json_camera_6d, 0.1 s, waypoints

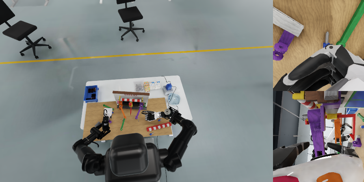R 54 198 1155, -94 -33 -4, -18 40 90, 34, tips -25 117 190, -27 170 196, -32 130 140, -50 131 137, -69 135 136. L -257 235 1291, 12 37 92, 5 -93 37, 21, tips 25 125 189, 26 168 194, 33 132 138, 50 134 137, 68 137 134. Camera 1314, 0 -49 -87
{"right": {"position": [0.054, 0.198, 1.155], "rotation": [0.284, -0.853, 0.439, -0.176, 0.403, 0.898], "gripper": 0.034, "thumb": [-0.025, 0.117, 0.190], "index": [-0.027, 0.170, 0.196], "middle": [-0.032, 0.130, 0.140], "ring": [-0.050, 0.131, 0.137], "little": [-0.069, 0.135, 0.136]}, "left": {"position": [-0.257, 0.235, 1.291], "rotation": [-0.991, -0.001, 0.135, 0.050, -0.929, 0.367], "gripper": 0.021, "thumb": [0.025, 0.125, 0.189], "index": [0.026, 0.168, 0.194], "middle": [0.033, 0.132, 0.138], "ring": [0.050, 0.134, 0.137], "little": [0.068, 0.137, 0.134]}}

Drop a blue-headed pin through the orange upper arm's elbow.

{"right": {"position": [0.053, 0.198, 1.155], "rotation": [0.291, -0.852, 0.435, -0.177, 0.399, 0.900], "gripper": 0.039, "thumb": [-0.025, 0.117, 0.189], "index": [-0.026, 0.169, 0.196], "middle": [-0.032, 0.130, 0.140], "ring": [-0.050, 0.131, 0.137], "little": [-0.069, 0.135, 0.136]}, "left": {"position": [-0.262, 0.216, 1.318], "rotation": [-0.992, 0.068, 0.109, -0.022, -0.928, 0.371], "gripper": 0.028, "thumb": [0.025, 0.127, 0.189], "index": [0.026, 0.168, 0.194], "middle": [0.033, 0.132, 0.138], "ring": [0.050, 0.134, 0.137], "little": [0.068, 0.137, 0.134]}}
